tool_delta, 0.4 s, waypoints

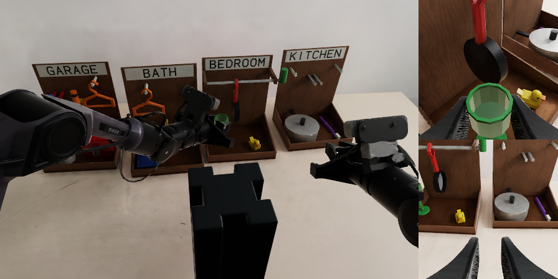R 237 391 427, -16 35 92, 99 0 16, 19. L 28 476 614, 60 34 73, 77 0 -64, 35. Camera 579, 0 65 76, 100 0 0

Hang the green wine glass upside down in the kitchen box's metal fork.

R503493502503500504530 L497500495500499495487
